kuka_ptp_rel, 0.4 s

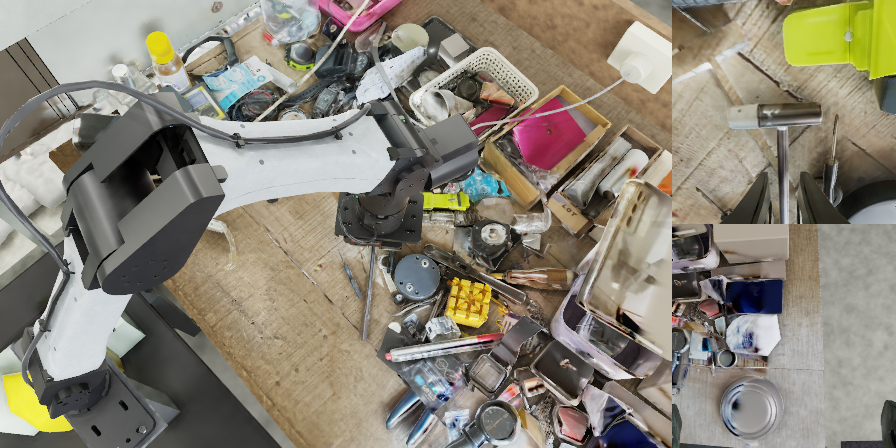R joints -12 77 97 -84 -6 -10, 271 -316 313, 46 1 -89, -1 -100 -2, 98. L joints -17 124 91 -58 0 -55, 385 153 24, -1 0 -100, 61 -79 -1, 16. Camera 151 -11 759, 27 27 -92, 70 -71 0

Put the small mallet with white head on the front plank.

L: PTP_REL {A1 -0.06, A2 0.13, A3 -0.35, A4 0.50, A5 0.00, A6 -0.06}
L: GRIP(15.5)
